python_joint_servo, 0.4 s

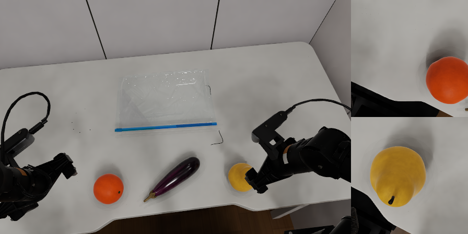R joints 31 64 -33 -5 47 4, 184 -213 134, 21 10 -97, 50 -87 1, 99. L joints -3 59 -37 -4 60 -34, 189 285 168, 22 -7 -97, 53 -83 18, 99. Camera 4 30 751, 49 -6 -87, -12 -99 0
right.servo_j([0.539, 1.120, -0.567, -0.095, 0.827, 0.074])
right.gripper.move(0.099)
left.servo_j([-0.047, 1.025, -0.652, -0.067, 1.046, -0.586])
left.gripper.move(0.099)

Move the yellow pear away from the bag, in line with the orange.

right.servo_j([0.301, 1.010, -0.600, -0.029, 0.971, -0.079])
right.gripper.move(0.100)
left.gripper.move(0.100)
